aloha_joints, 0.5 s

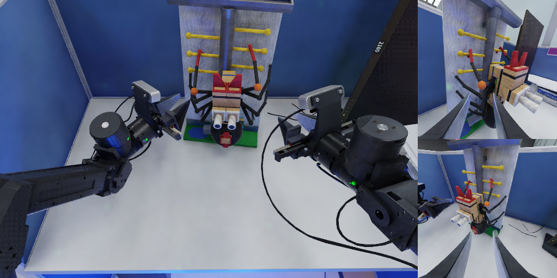R joints 15 64 52 3 -7 -2, 387 -175 302, 90 39 -22, 39 -92 0, 35. L joints -21 114 67 57 27 -10, 502 46 252, 67 -72 16, -74 -66 14, 36. Camera -2 2 703, 65 -3 -76, -3 -100 1
[-0.371, 1.996, 1.168, 0.999, 0.471, -0.177, 0.41, 0.255, 1.118, 0.900, 0.052, -0.118, -0.036, 0.40]

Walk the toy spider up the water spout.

[-0.383, 2.036, 1.225, 0.983, 0.459, -0.174, 0.41, 0.255, 1.118, 0.900, 0.052, -0.117, -0.036, 0.41]
